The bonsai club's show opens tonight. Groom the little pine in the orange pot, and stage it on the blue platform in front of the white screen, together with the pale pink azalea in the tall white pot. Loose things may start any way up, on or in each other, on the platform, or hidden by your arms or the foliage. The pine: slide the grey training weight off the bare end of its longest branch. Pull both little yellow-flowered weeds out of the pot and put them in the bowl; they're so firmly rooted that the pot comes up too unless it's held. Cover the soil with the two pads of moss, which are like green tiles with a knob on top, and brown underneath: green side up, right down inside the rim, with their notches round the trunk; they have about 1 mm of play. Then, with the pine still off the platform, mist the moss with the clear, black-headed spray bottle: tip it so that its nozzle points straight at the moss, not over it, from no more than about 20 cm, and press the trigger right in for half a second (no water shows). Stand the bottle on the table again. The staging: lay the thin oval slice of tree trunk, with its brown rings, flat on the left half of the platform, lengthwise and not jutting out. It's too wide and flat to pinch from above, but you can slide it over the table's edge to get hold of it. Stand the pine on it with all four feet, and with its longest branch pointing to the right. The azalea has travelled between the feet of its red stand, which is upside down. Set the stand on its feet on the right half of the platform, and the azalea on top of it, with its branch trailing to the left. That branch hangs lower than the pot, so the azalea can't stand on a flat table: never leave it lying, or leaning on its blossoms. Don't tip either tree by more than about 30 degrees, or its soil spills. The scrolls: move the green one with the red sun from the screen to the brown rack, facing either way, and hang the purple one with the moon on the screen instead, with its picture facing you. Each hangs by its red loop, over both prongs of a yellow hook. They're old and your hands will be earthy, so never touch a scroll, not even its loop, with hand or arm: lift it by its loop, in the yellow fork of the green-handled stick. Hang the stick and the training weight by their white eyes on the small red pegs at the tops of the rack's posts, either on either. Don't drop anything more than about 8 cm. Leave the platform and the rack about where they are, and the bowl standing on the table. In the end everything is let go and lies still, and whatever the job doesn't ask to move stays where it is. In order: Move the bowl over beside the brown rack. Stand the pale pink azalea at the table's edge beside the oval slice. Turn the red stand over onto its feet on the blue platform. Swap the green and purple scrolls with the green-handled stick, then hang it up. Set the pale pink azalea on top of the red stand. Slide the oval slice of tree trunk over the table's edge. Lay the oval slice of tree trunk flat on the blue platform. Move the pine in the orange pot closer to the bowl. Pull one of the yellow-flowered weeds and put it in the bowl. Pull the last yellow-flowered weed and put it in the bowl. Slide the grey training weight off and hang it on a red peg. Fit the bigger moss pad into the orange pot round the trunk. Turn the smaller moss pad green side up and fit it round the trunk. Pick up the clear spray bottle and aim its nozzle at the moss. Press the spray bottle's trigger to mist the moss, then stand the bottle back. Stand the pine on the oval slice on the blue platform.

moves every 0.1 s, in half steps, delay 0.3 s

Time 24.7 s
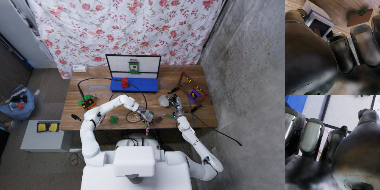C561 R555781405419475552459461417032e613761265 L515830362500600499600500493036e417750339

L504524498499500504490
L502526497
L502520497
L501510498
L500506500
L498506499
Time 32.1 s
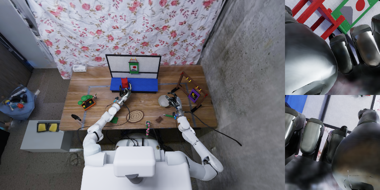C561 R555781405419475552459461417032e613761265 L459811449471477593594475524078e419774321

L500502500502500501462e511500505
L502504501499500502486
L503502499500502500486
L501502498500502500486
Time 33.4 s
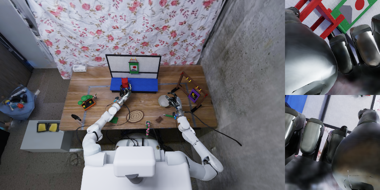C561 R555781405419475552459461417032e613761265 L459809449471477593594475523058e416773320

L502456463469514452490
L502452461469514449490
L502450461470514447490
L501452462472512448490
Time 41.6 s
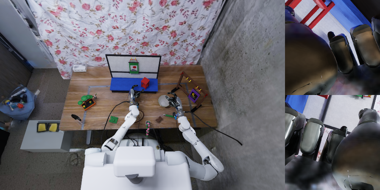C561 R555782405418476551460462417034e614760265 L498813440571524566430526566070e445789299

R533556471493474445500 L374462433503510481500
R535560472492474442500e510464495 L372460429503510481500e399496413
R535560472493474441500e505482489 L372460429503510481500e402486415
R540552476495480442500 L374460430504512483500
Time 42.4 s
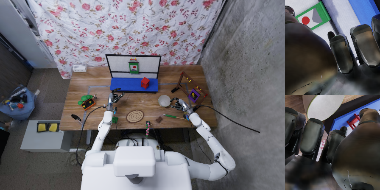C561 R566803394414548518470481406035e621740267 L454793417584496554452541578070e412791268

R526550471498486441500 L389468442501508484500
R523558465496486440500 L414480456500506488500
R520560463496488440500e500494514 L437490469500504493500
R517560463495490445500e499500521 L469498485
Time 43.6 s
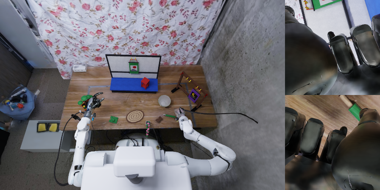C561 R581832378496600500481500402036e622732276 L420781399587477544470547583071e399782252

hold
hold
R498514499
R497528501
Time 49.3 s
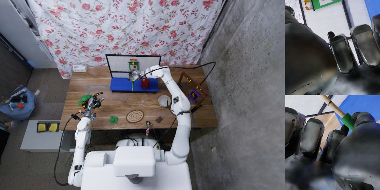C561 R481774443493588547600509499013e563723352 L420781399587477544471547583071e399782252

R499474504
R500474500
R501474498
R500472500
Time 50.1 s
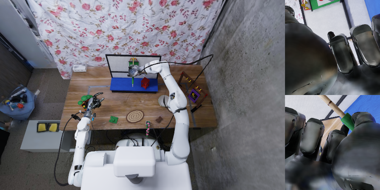C561 R482766448495588548600507497013e557714353 L420781399587477544471547583071e399782252

hold
R499500483499500497490
R499498468
R497496453498500499490
R499496447499502497490
R507492449500504500490
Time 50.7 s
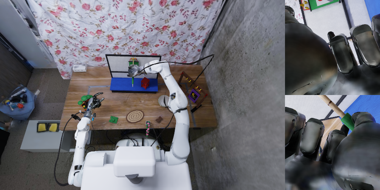C561 R482765446497588548600506497013e558715353 L420781399587477544471547583071e399782252

R516490458501508503490e558530485
R537488472499518504490e569526478
R554488480499524504490
R567486477498530506490
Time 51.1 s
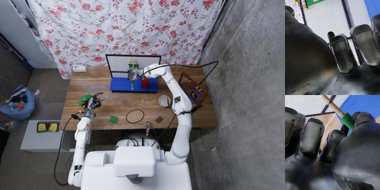C561 R482764437499588547600504494013e566722352 L420781399587477544471547583071e399782252

R575480472500534507490
R587486466500534507490
R595496459500536507490
R600512460499536504490
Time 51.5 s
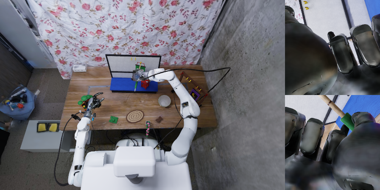C561 R494760432505589546596508474013e582729345 L420781399587477544471547583071e399782252

R597524458499532504490
R596536462499530504490
R597542465499530502490
R594548468498526499490
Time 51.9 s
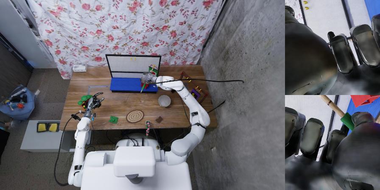C561 R514759425513589544586512450013e598736332 L420781399587477544471547583071e399782252

R593550470497524498490
R596554477497522498490
R595554478498520496490
R597554482497518493490
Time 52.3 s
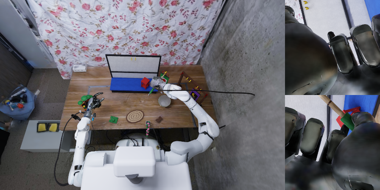C561 R533767419520589540574513434013e610739316 L420781399587477544471547583071e399782252

R594554484497514493490e523490443
R589548491497512493490e513500454
R583544494495510492490
R571536501497506493490
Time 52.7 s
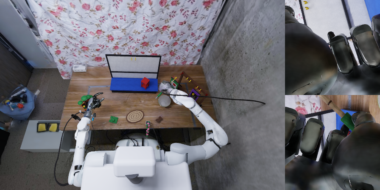C561 R550776416527589536565510425013e617735304 L420781399587477544471547583071e399782252

R560530503497504493490
R547524502496504495490e497526491
R534520503e493540496
R517510504
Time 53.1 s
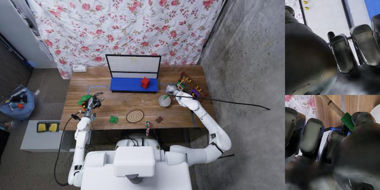C561 R567785415533589532561506421013e620734297 L420781399587477544471547583071e399782252

R509502501
hold
hold
hold
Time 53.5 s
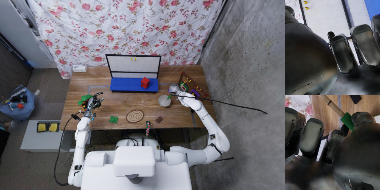C561 R573788416535588531560504420013e619738296 L420781399587477544471547583071e399782252

hold
hold
hold
hold
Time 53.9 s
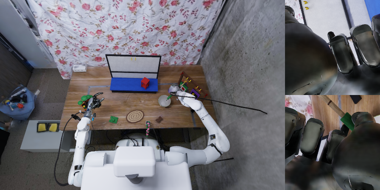C561 R573788415535588531560504420013e619738295 L420781399587477544471547583071e399782252

hold
hold
hold
hold
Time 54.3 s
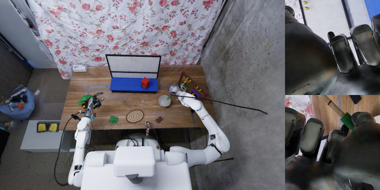C561 R573788415535588531560504420013e619738295 L420781399587477544471547583071e399782252

hold
hold
hold
R513500513499502497490
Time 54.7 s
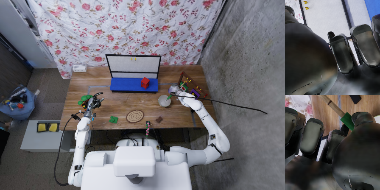C561 R573788415535588531560504420013e619738295 L420781399587477544471547583071e399782252

R529502526498502496490
R535502530
R534500529e486528522
R521512519e484536513
R510522511
R503532502
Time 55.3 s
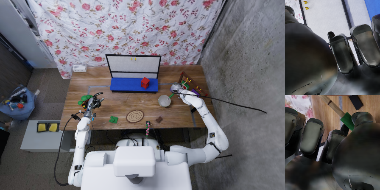C561 R578788420537588529559502420013e618739298 L420781399587477544471547583071e399782252

R501538498
R483532486
R465526473e494528487
R452514464e494530484
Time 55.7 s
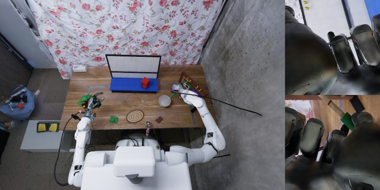C561 R581791422537588530559502419013e616744299 L420781399587477544471547583071e399782252

R452506464
R471502479
R488502492
hold
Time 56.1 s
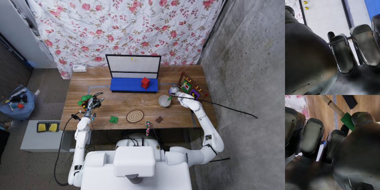C561 R574796417538588529559502419013e615748297 L420781399587477544471547583071e399782252

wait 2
R511500486
R524500475
R548500452
R564502434497502498490e516494424
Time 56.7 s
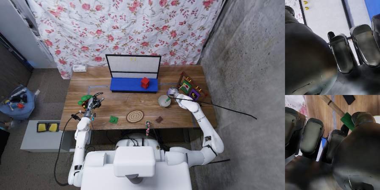C561 R572796414537588530559502419013e616749294 L420781399587477544471547583071e399782252

R572502425e506516418
R572502425
R559498443
R543498459
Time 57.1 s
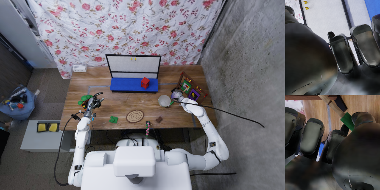C561 R580796406537588529559501419013e619746285 L420781399587477544471547583071e399782252

R519498479
R505500492
hold
hold
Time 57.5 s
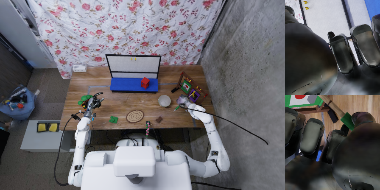C561 R592796394538588528558501419013e619750272 L420781399587477544471547583071e399782252

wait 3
R483502515
R469502530
R443498558
R425494578
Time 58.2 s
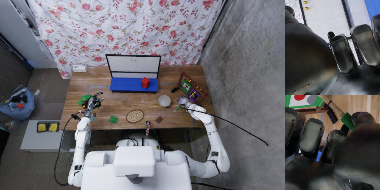C561 R591796394538588528558501419013e619750273 L420781399587477544471547583071e399782252

R433490578e487496594
R450486570e475524586
R471486555
R493486543503500499490
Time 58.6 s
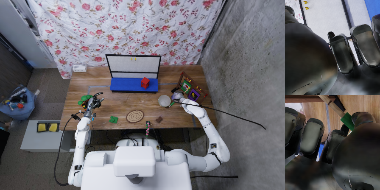C561 R581796404537588528558501419013e619745283 L420781399587477544471547583071e399782252

R505494522
R503498507
hold
hold
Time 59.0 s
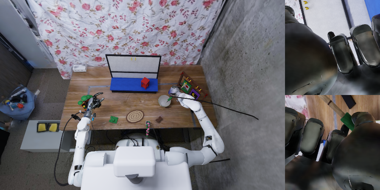C561 R575794415538588528558501419013e616748296 L420781399587477544471547583071e399782252

R515500510
R527500520
R531498522
R526496519
R517492514
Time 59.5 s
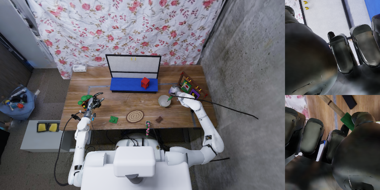C561 R577794417538588528559501419013e615748297 L420781399587477544471547583071e399782252

R514488511
R507484507
R505480503
R503480502
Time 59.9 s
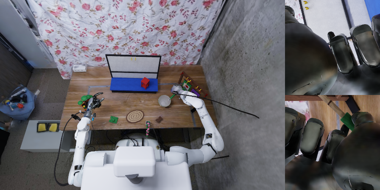C561 R581793420538588528558501419013e615747299 L420781399587477544471547583071e399782252

R501478503e496506507
R497482505e493508510
R490486508
R496490507
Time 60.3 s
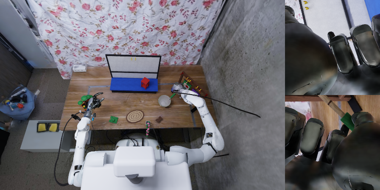C561 R581791420538588528558501419013e615746299 L420781399587477544471547583071e399782252

R498496503
hold
hold
hold
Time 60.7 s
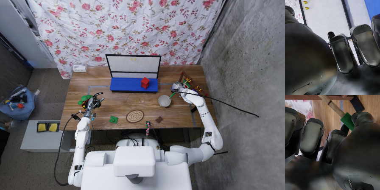C561 R580788421538588528558501419013e614747301 L420781399587477544471547583071e399782252

hold
hold
hold
hold
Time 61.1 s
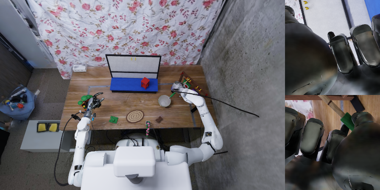C561 R580788421538588528558501419013e614747301 L420781399587477544471547583071e399782252

hold
hold
hold
hold
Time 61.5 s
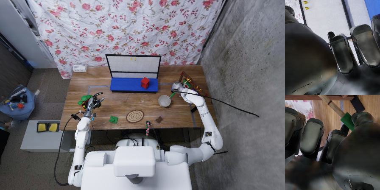C561 R580788421538588528558501419013e614747301 L420781399587477544471547583071e399782252

hold
hold
hold
hold
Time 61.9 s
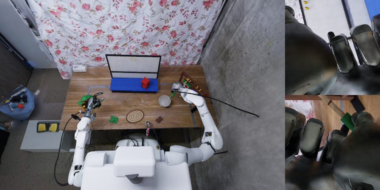C561 R580788421538588528558501419013e614747301 L420781399587477544471547583071e399782252

R499506502
R498512503
R498520503
R499522502
R503530499
R503536499
R485530486
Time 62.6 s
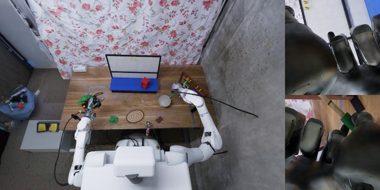C561 R580790422538588529558501419013e614748301 L420781399587477544471547583071e399782252

R468524472
R454512465
R453506462
R469502478
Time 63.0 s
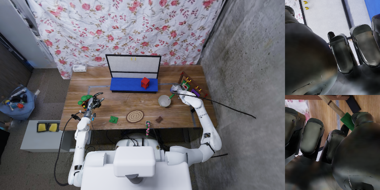C561 R579796421539588528558501418013e614750300 L420781399587477544471547583071e399782252

R488502492
hold
hold
R513498487
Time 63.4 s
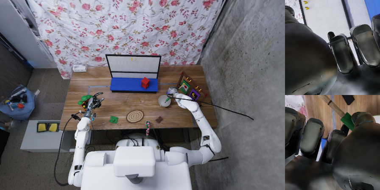C561 R571797415538588528559501419013e614752296 L420781399587477544471547583071e399782252

R525500473
R549500451
R565500433
R575500425
R575500422
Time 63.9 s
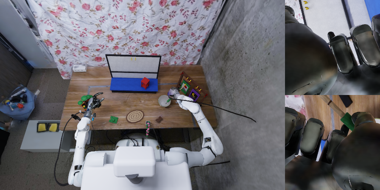C561 R574797413538588528558501419013e615751294 L420781399587477544471547583071e399782252

R558500440e498522434
R543498459
R519498481
R507498493
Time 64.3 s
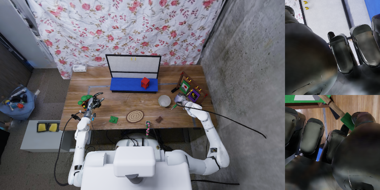C561 R588797397538588528559501419013e619749276 L420781399587477544471547583071e399782252

hold
hold
hold
hold
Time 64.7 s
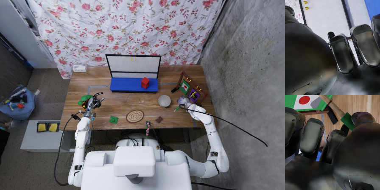C561 R592796394538588528558501419013e618751271 L420781399587477544471547583071e399782252

R507500507
R518500516501498498490
R531498525
R532498528
R525488521
R516478513
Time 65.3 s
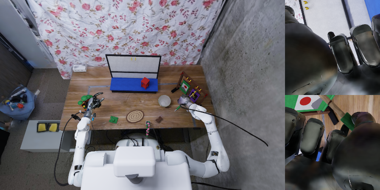C561 R594797396538588529559501419013e618750272 L420781399587477544471547583071e399782252

R507472507
R507468504
R500468500
R497466498
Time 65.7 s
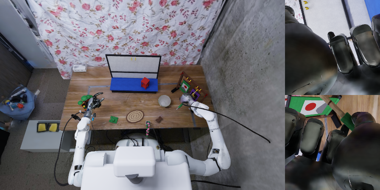C561 R598794399538588529559501419013e619748275 L420781399587477544471547583071e399782252

R479476484
R465486473e494520487
R451490468e494522487
R448486473500498500490
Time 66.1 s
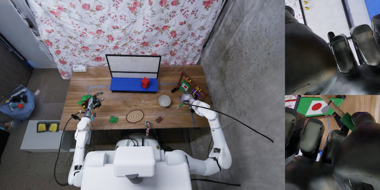C561 R597789398539588529559501419013e620746275 L420781399587477544471547583071e399782252

R441472502500490500490
R437464528500486500490
R429456542503484499490
R423458545501482498490e505448570
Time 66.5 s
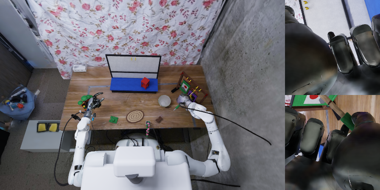C561 R589787393539588529559500419013e619749273 L420781399587477544471547583071e399782252

R417462546499480497490e500444577
R418462549501480498490
R418464549501480498490
R419466548500480500490
